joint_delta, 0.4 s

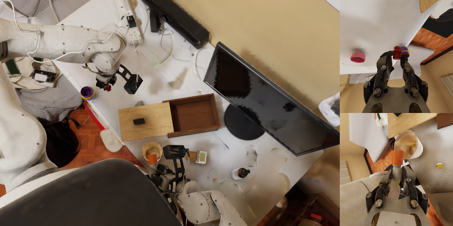R joints -17 -53 -14 -115 13 11 32, 192 74 129, -22 71 -67, 66 -39 -64, 24. L joints 19 -7 2 -108 21 -36 -74, 237 445 107, -24 11 -96, -88 -45 17, 19. Camera 200 -2 1041, 17 22 -96, 79 -61 0

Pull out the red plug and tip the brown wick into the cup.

R500500499500500499501476 L509510508517534498506481
